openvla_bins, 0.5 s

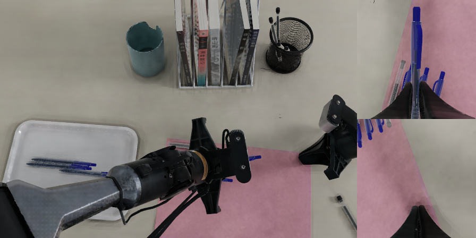R 258 76 876, -67 34 66, 42 -56 72, 0. L 79 83 820, 43 3 90, 15 98 -10, 7. Camera 853, -2 -40 -92

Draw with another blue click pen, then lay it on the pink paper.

128 128 128 128 128 128 0 142 121 129 132 156 105 0
